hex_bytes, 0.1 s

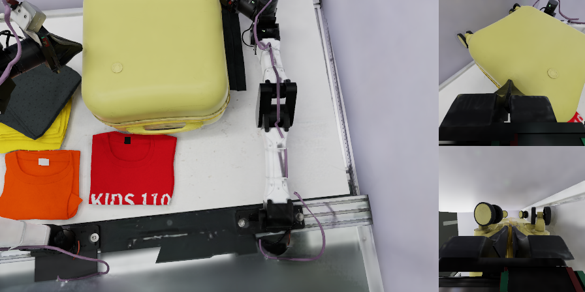R -20 764 633, -77 0 64, 0 100 -1, 9. L -354 639 382, 67 33 67, 73 -10 -68, 0. Camera 885, 0 98 20, 100 0 0

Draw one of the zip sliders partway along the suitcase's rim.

8197F37CE80E8197EFE957837D178A7EC815813FFF
